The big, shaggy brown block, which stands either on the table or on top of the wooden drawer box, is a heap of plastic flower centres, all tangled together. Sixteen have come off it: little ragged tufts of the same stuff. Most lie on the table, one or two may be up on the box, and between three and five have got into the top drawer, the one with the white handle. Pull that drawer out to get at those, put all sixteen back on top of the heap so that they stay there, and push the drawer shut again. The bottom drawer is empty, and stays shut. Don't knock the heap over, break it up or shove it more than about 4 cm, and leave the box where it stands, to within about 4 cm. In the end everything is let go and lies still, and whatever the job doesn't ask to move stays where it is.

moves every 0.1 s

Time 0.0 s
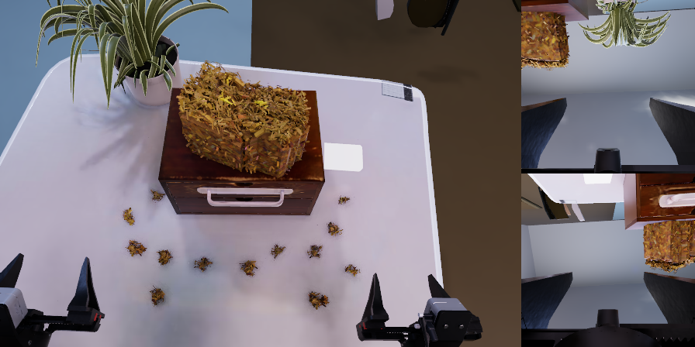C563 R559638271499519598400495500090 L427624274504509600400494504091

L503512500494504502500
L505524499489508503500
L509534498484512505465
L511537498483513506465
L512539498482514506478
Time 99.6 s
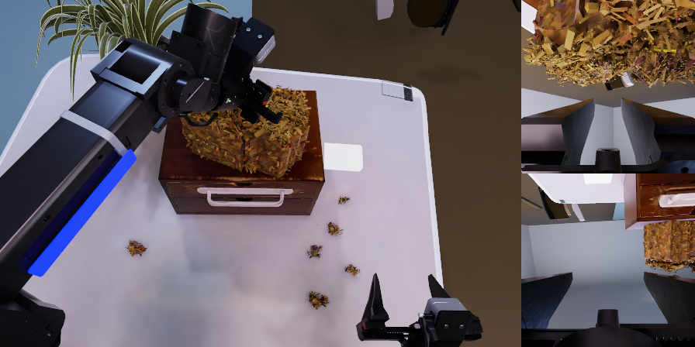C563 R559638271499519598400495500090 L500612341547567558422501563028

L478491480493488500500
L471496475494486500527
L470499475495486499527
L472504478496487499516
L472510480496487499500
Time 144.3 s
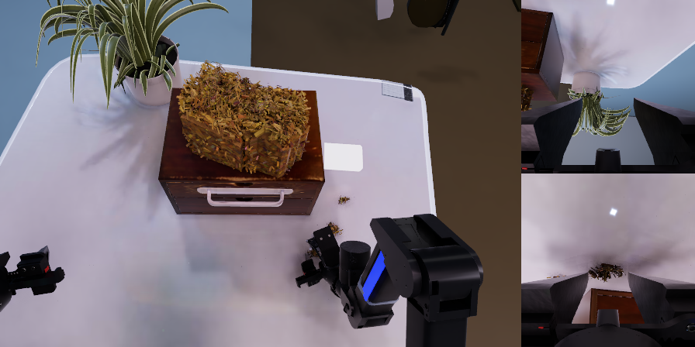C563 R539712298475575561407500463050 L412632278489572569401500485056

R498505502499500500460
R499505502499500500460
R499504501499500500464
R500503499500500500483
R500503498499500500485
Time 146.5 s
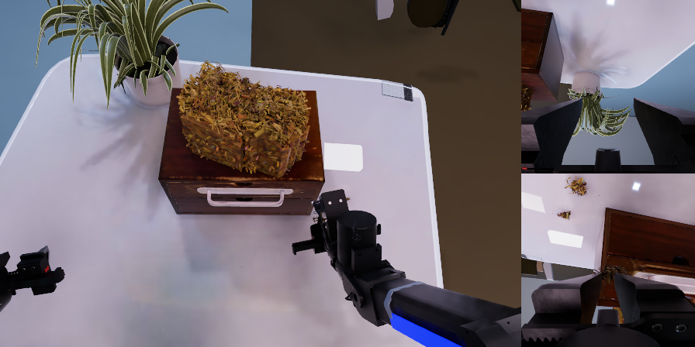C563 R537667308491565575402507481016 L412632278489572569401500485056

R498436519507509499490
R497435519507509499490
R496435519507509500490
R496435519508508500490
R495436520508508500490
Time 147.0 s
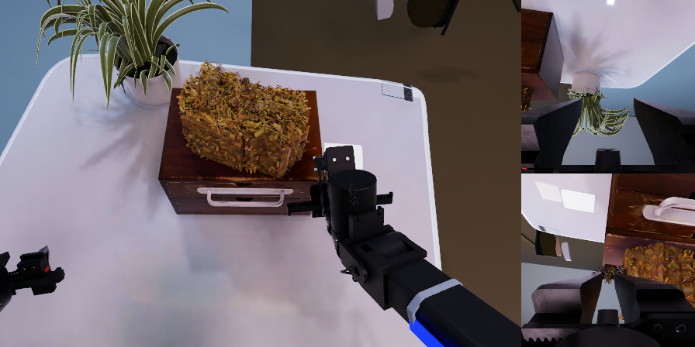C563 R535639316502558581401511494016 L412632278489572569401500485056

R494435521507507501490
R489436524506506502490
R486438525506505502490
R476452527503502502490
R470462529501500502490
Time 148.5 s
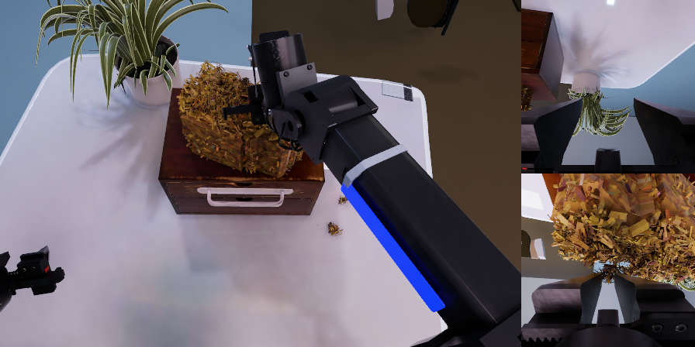C563 R506617343490568573401503484016 L412632278489572569401500485056

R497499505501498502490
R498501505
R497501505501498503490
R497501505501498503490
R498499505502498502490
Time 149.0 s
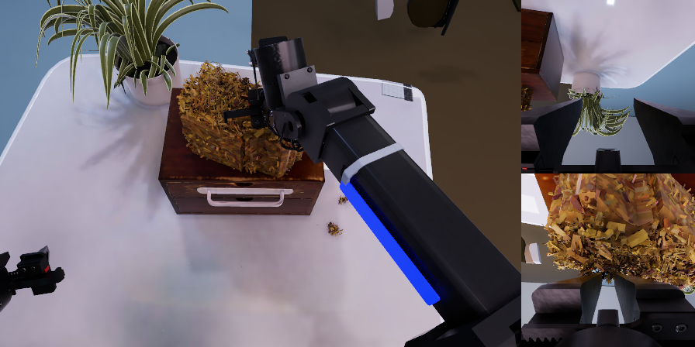C563 R506620343488570571402501482015 L412632278489572569401500485056

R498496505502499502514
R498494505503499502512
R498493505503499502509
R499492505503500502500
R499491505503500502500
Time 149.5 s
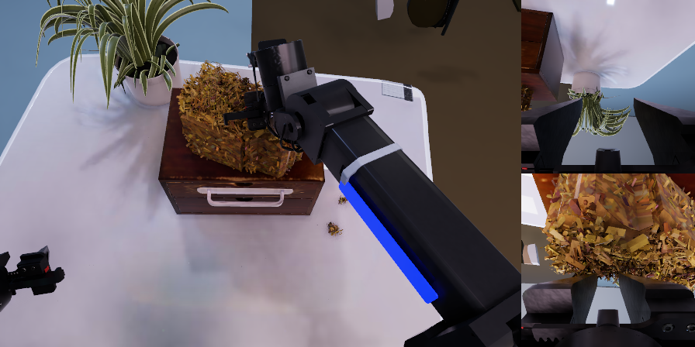C563 R506621343487570570402501481026 L412632278489572569401500485056

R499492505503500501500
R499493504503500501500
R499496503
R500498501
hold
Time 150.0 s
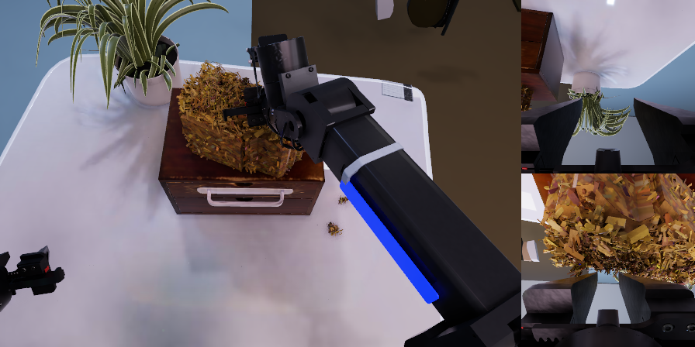C563 R505620344487568572402501481026 L412632278489572569401500485056

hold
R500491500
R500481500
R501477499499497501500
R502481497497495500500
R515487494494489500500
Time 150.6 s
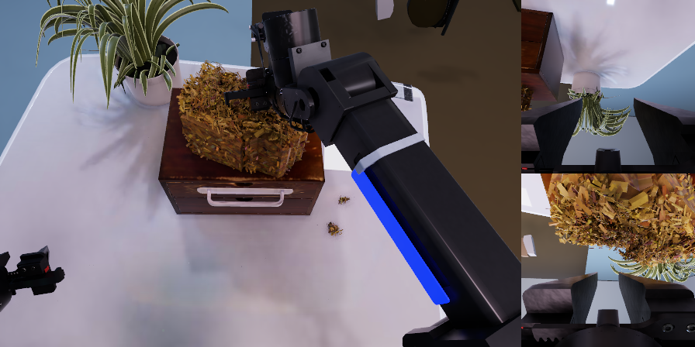C563 R506610345482567572403499477026 L412632278489572569401500485056

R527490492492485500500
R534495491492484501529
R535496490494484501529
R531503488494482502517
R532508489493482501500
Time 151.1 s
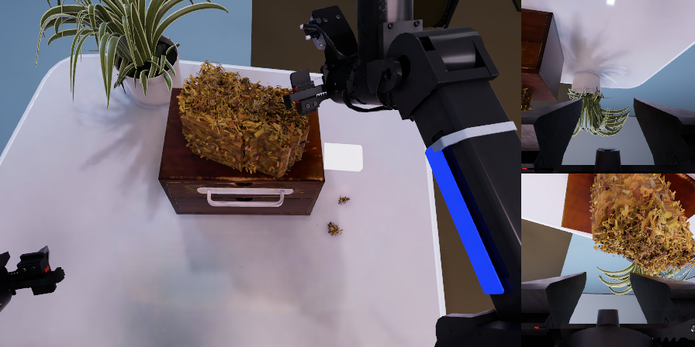C563 R523609342466574558410493456055 L412632278489572569401500485056

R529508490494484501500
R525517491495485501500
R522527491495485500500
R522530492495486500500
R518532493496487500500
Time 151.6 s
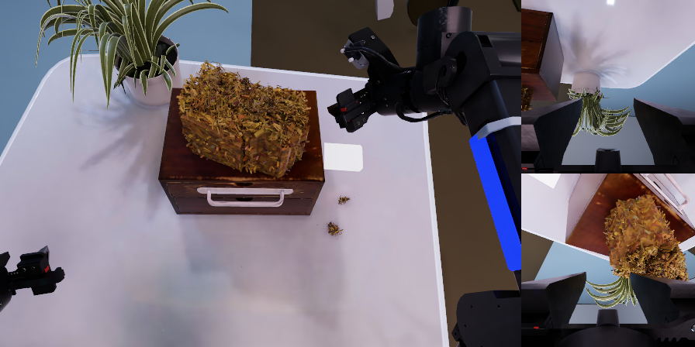C563 R537618339455577545421489440055 L412632278489572569401500485056

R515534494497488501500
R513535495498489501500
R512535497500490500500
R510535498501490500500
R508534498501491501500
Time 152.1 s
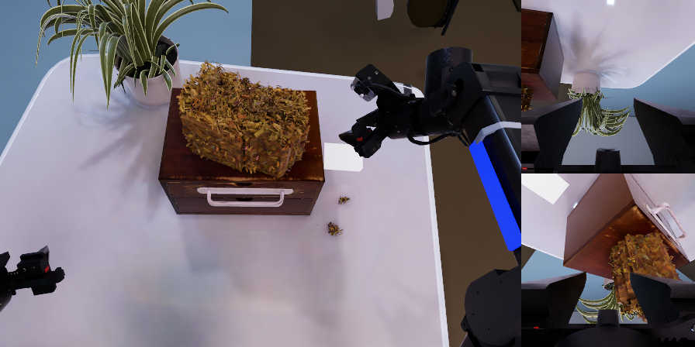C563 R544635337450578537430488429055 L412632278489572569401500485056

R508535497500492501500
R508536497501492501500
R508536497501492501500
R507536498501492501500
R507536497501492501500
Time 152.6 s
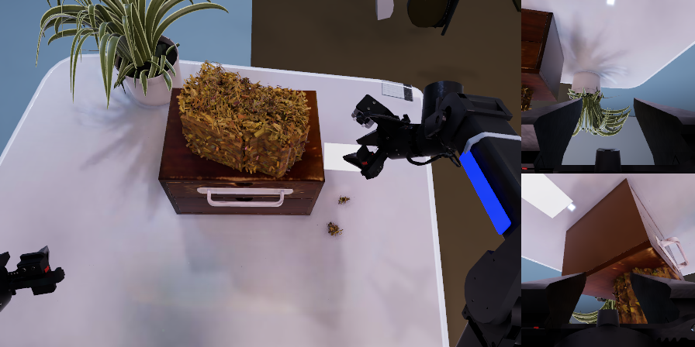C563 R550652336447578532438490422055 L412632278489572569401500485056

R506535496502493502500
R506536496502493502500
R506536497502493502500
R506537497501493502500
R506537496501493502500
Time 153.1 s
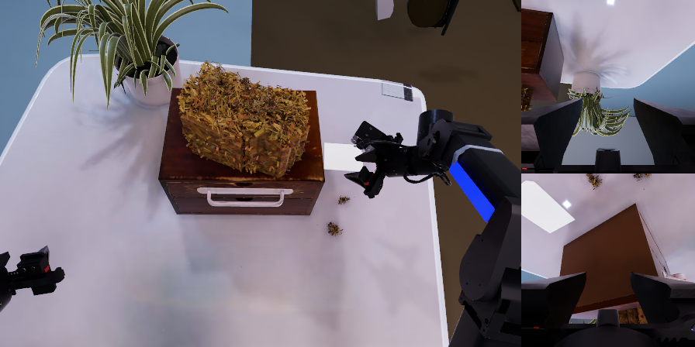C563 R554669335444578529445493417055 L412632278489572569401500485056

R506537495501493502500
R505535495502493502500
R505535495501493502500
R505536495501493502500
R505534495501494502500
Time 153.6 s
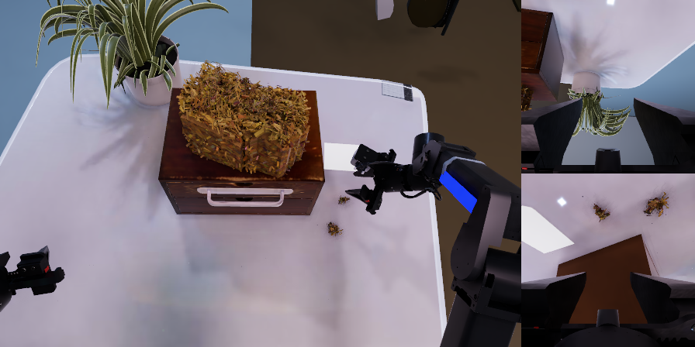C563 R559687334442577526454495412055 L412632278489572569401500485056

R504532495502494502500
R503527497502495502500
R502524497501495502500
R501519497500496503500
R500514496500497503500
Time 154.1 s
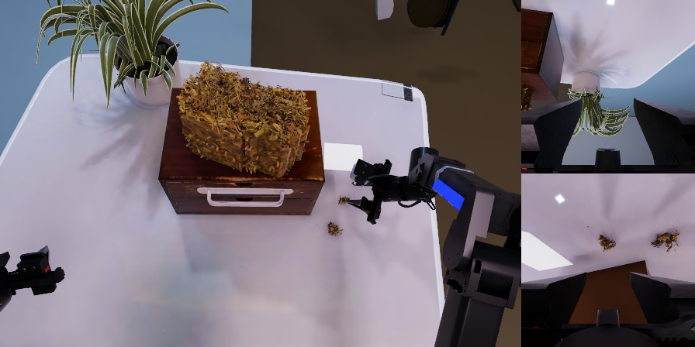C563 R562699333441577525460498409055 L412632278489572569401500485056

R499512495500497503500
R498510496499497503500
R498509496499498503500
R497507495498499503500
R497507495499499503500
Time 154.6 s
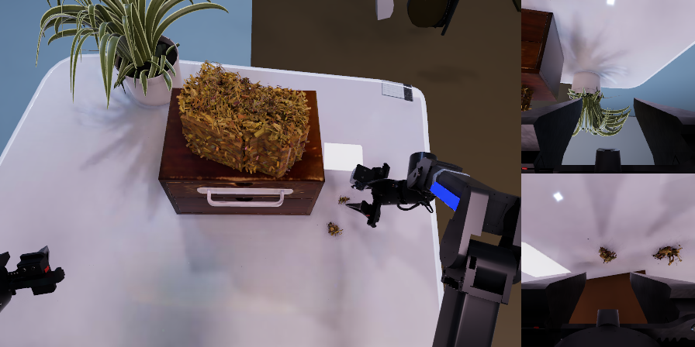C563 R563704333440576524462499407055 L412632278489572569401500485056

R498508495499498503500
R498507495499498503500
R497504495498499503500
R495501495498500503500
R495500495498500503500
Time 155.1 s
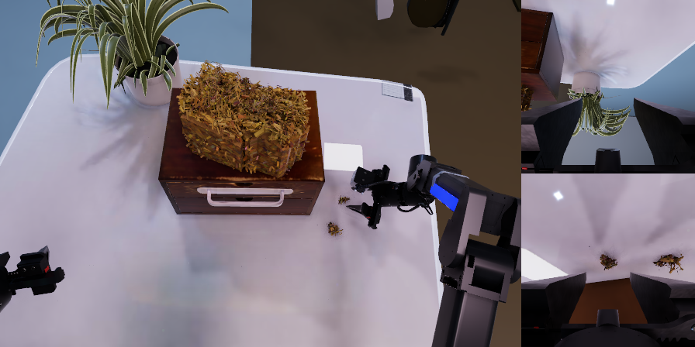C563 R564706333440576524463500407055 L412632278489572569401500485056

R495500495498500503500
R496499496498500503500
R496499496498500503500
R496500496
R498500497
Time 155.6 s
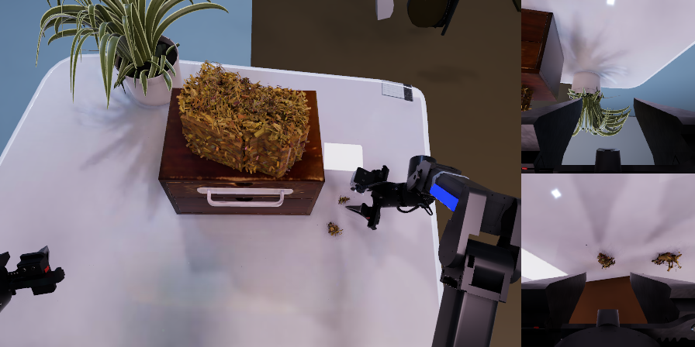C563 R563705332438575523463499407055 L412632278489572569401500485056

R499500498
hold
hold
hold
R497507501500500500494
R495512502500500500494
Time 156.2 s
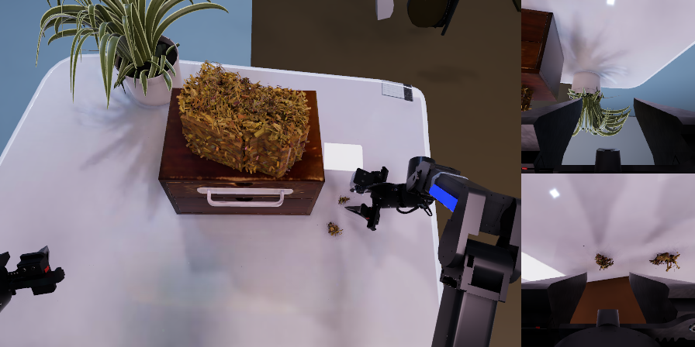C563 R562707332438575523463498407052 L412632278489572569401500485056

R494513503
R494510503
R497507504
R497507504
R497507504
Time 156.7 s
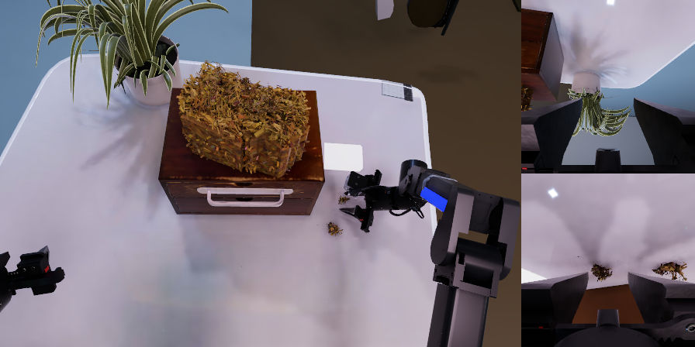C563 R560711332437575522464497407050 L412632278489572569401500485056

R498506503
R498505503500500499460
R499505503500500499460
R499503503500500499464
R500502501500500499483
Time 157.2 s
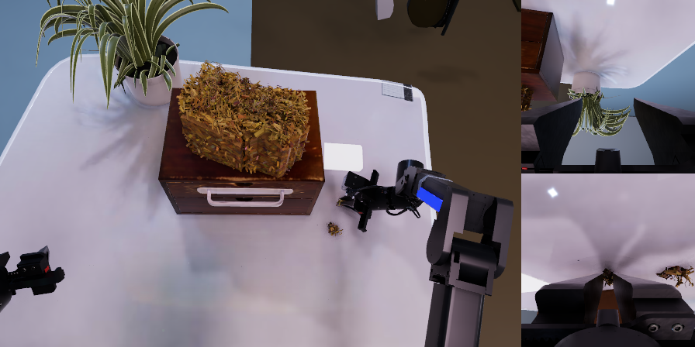C563 R559713333437574522464497407012 L412632278489572569401500485056

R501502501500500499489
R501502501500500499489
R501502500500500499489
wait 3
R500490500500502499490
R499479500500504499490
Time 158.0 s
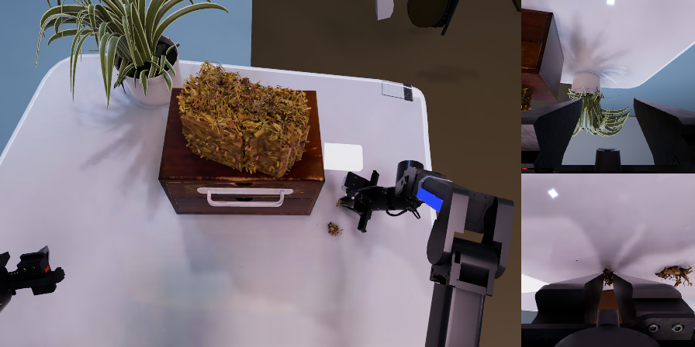C563 R559712332438575522463496407012 L412632278489572569401500485056

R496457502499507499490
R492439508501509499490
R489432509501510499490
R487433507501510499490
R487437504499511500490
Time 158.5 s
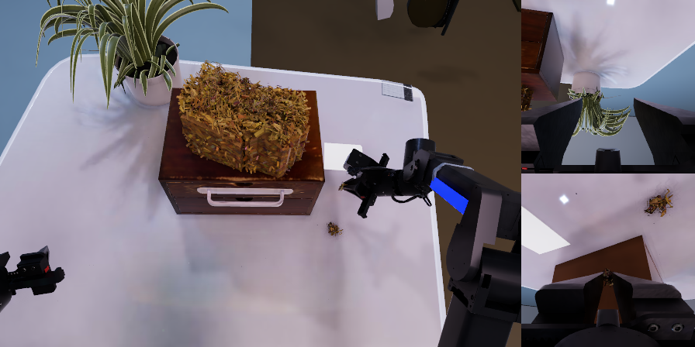C563 R554686334443576530451497413012 L412632278489572569401500485056

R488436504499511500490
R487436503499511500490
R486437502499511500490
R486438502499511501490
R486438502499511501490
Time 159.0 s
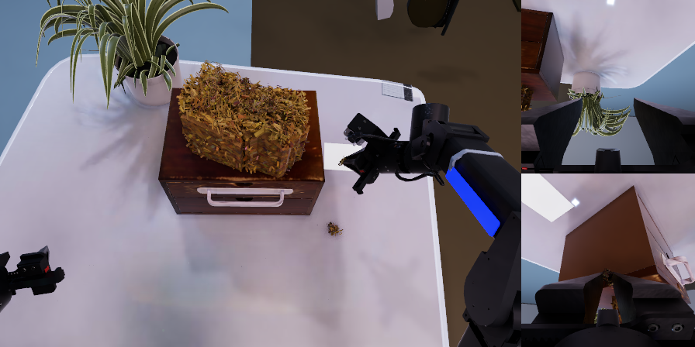C563 R548658336448577537437496422012 L412632278489572569401500485056

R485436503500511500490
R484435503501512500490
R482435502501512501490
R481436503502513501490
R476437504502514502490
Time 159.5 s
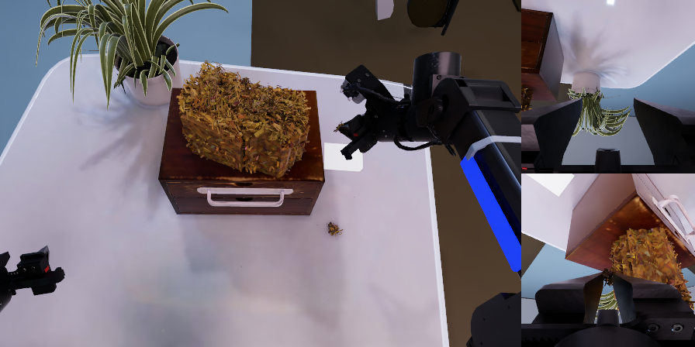C563 R539629338456577547425497434012 L412632278489572569401500485056

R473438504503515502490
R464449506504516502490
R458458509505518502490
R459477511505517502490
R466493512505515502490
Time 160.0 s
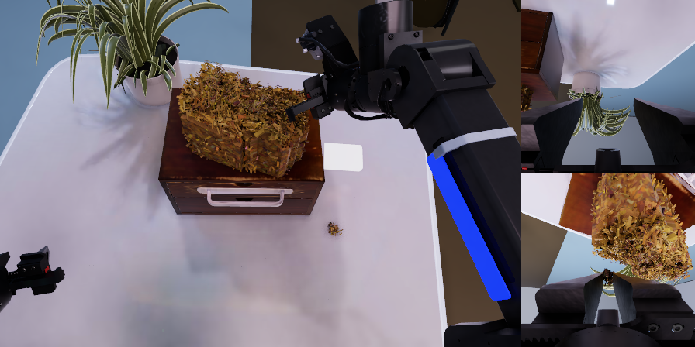C563 R520612342466573559412499452012 L412632278489572569401500485056

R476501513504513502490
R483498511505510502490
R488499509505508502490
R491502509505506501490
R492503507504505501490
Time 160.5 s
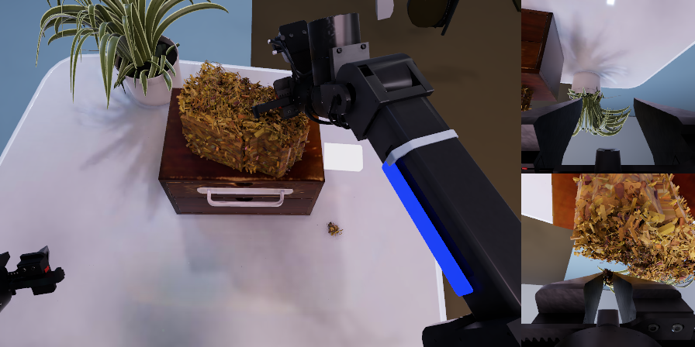C563 R512616344473571565407500462012 L412632278489572569401500485056

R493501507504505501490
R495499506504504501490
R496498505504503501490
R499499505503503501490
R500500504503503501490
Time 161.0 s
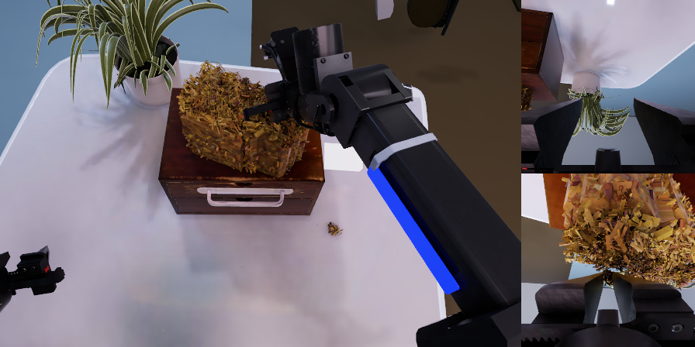C563 R510619345475570567406500465012 L412632278489572569401500485056

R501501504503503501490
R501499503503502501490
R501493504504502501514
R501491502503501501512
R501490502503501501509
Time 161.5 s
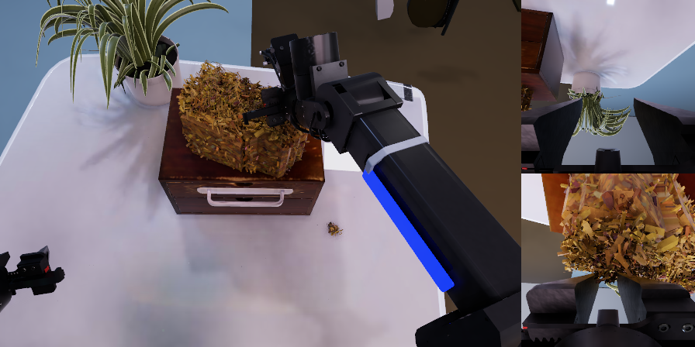C563 R510622346476570567406500467022 L412632278489572569401500485056

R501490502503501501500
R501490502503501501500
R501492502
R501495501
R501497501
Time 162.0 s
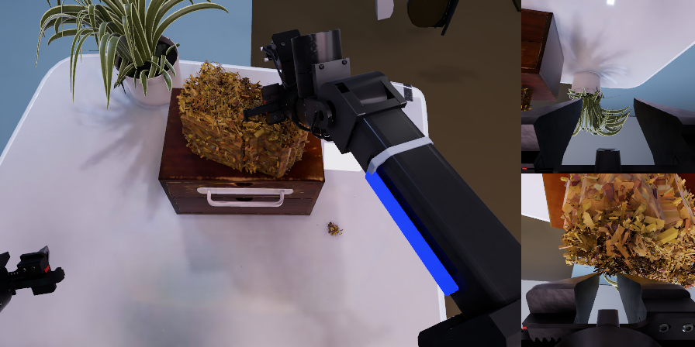C563 R510620346476568569406500467022 L412632278489572569401500485056

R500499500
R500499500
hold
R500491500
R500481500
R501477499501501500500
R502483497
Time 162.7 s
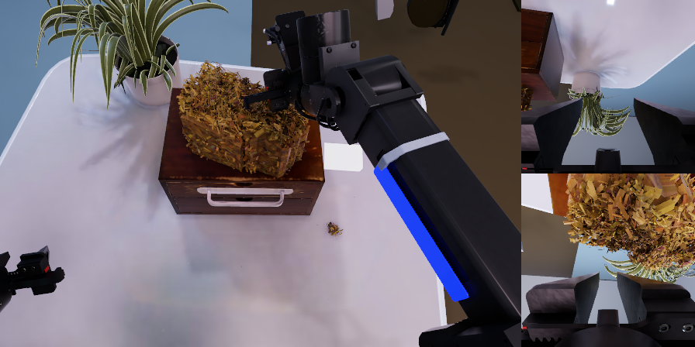C563 R510611346476566571405500468022 L412632278489572569401500485056

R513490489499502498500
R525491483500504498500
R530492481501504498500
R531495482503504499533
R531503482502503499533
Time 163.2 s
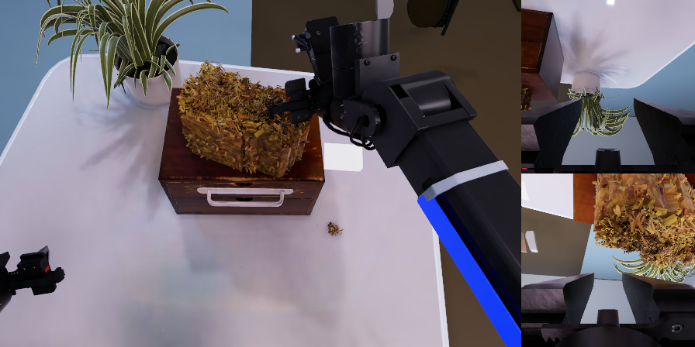C563 R522607337482566573403502474043 L412632278489572569401500485056

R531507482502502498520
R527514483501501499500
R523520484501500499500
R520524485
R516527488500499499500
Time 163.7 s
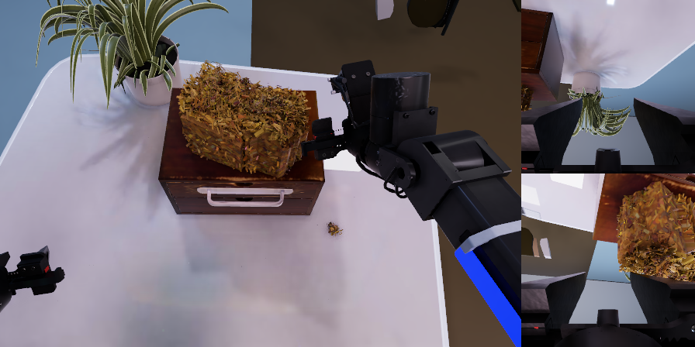C563 R535617328486567573403505478055 L412632278489572569401500485056

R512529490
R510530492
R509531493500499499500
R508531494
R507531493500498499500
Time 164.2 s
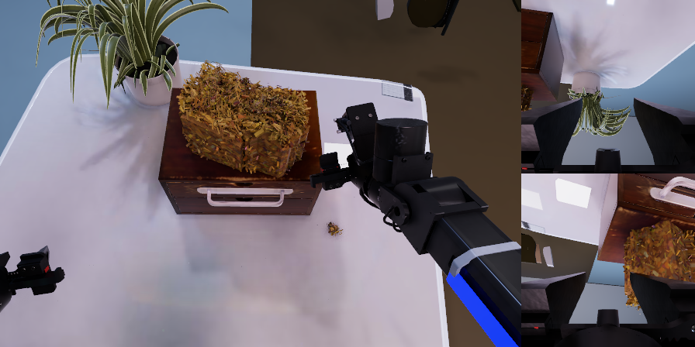C563 R540633323488568572403506478055 L412632278489572569401500485056

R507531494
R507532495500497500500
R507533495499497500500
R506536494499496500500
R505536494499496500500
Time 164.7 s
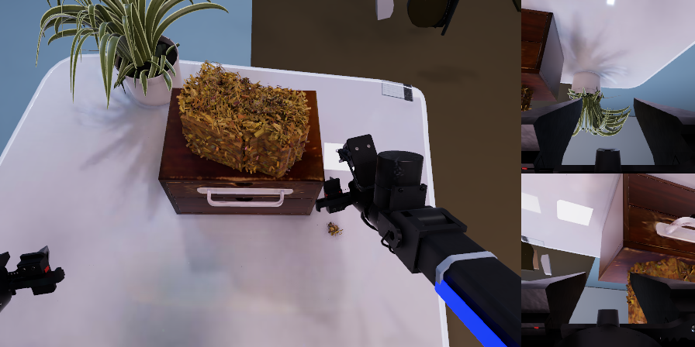C563 R544649319486570571403506475055 L412632278489572569401500485056

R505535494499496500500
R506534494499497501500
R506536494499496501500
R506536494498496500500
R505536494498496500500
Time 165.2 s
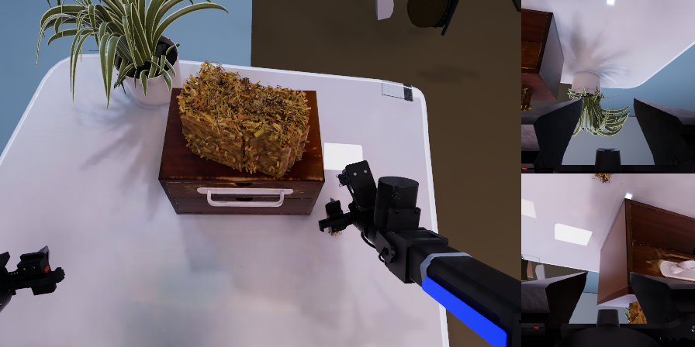C563 R548667316484572568404504472055 L412632278489572569401500485056

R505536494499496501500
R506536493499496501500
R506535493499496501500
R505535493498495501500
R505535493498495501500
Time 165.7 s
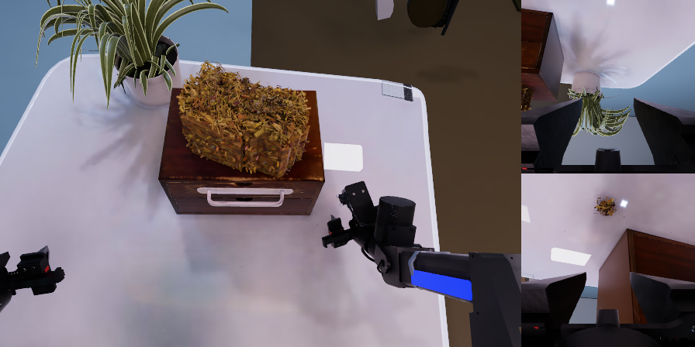C563 R551684313480574564405502468055 L412632278489572569401500485056

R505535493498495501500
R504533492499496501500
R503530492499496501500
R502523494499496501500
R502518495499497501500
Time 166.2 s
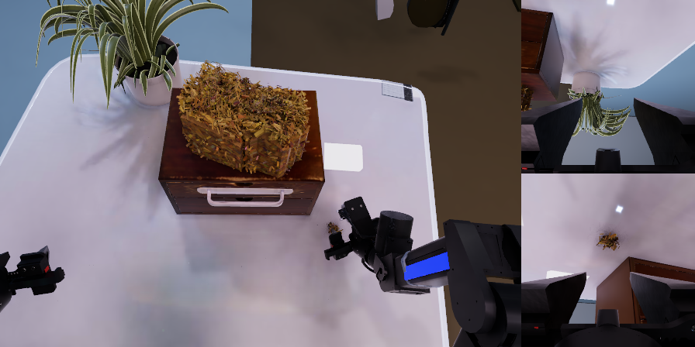C563 R554697310478575562406501465055 L412632278489572569401500485056

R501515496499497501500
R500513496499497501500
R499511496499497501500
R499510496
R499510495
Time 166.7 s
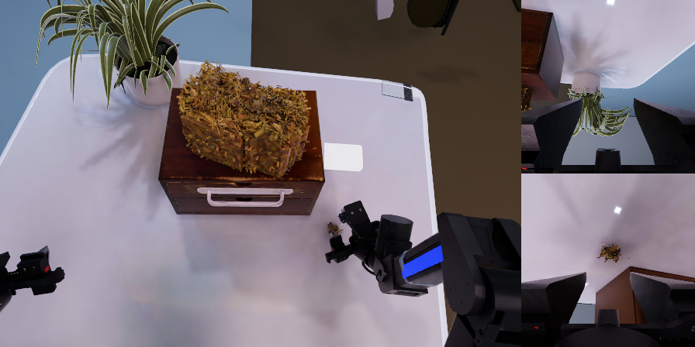C563 R555702309476575561407501463055 L412632278489572569401500485056

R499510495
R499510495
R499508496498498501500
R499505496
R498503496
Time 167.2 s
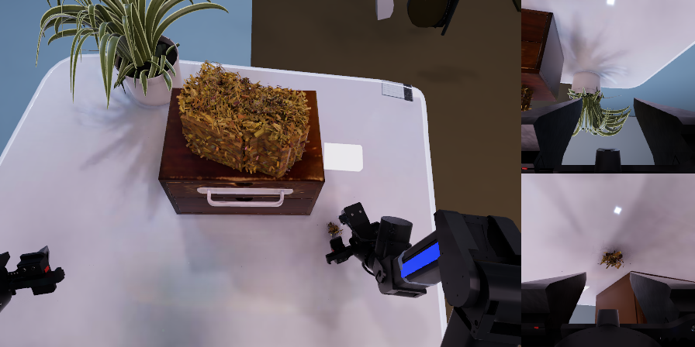C563 R556704309476575561407501463055 L412632278489572569401500485056

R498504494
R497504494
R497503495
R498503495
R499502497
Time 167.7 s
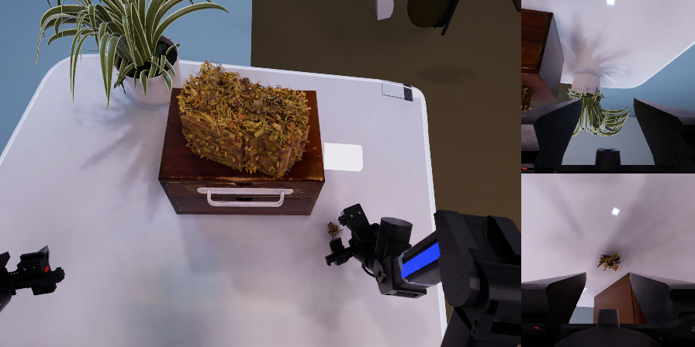C563 R555705308475576560408499462055 L412632278489572569401500485056

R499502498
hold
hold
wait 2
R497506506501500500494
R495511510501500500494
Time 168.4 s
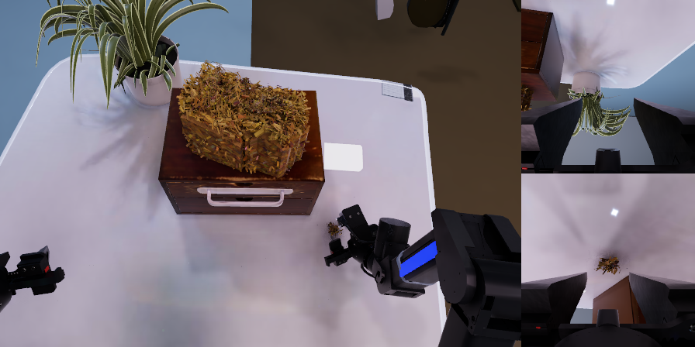C563 R554707309474576559408499461052 L412632278489572569401500485056

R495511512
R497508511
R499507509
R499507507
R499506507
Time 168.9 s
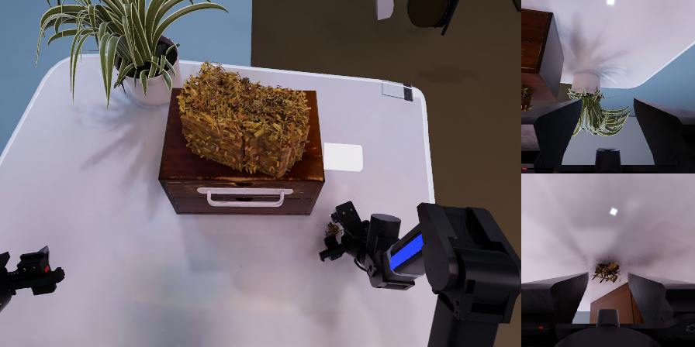C563 R552711313473576560408499460050 L412632278489572569401500485056

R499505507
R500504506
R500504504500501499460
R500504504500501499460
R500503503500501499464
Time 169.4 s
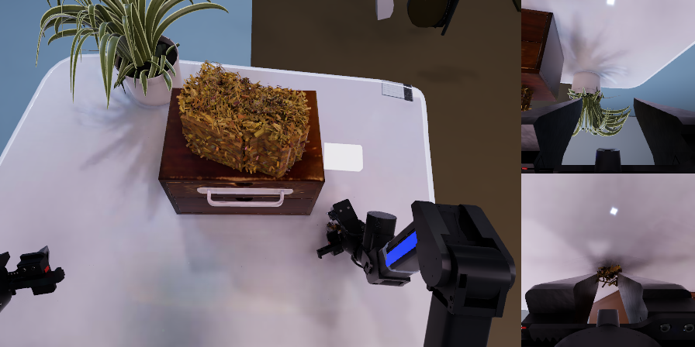C563 R552713315473576560408499460023 L412632278489572569401500485056

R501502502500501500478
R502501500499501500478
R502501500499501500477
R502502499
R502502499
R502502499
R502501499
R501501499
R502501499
